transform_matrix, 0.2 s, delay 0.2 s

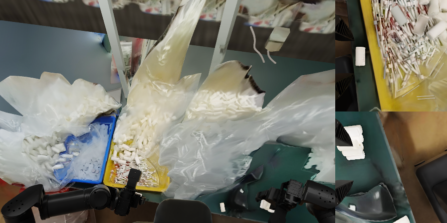R 212 -403 87, 2 8 -100, 47 88 8, 56. L 230 187 54, 23 -7 -97, -27 -96 0, 54. Camera 22 35 1252, 49 1 -87, 2 -100 0
right matrix: -0.884 0.467 0.017 0.212 0.467 0.881 0.080 -0.403 0.023 0.079 -0.997 0.087; gripper: 0.056
left matrix: 0.934 -0.270 0.234 0.230 -0.262 -0.963 -0.068 0.187 0.243 0.002 -0.970 0.054; gripper: 0.054

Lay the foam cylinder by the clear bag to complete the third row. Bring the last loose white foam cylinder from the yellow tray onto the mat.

right matrix: -0.766 0.642 0.035 0.232 0.631 0.740 0.233 -0.338 0.124 0.200 -0.972 0.083
left matrix: 0.934 -0.270 0.233 0.230 -0.261 -0.963 -0.069 0.187 0.243 0.004 -0.970 0.054; gripper: 0.056
